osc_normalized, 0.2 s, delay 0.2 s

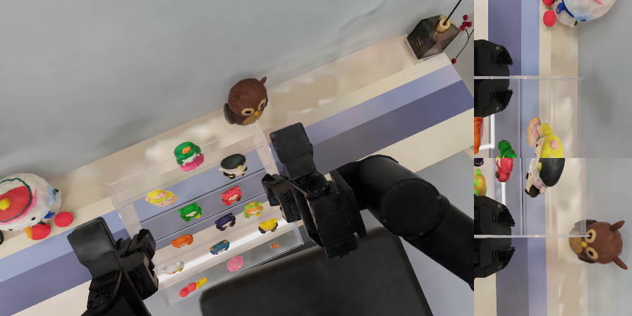R 305 21 126, 44 2 -90, 7 -100 1, 3. L 278 324 133, 50 3 -87, 8 -100 1, 3. Camera 205 143 847, 22 -8 -97, -33 -95 0

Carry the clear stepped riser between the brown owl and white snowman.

[0.096, 0.099, -0.002, 0.000, 0.000, 0.000, 1.00, 0.093, 0.102, 0.002, 0.000, 0.000, 0.000, 1.00]
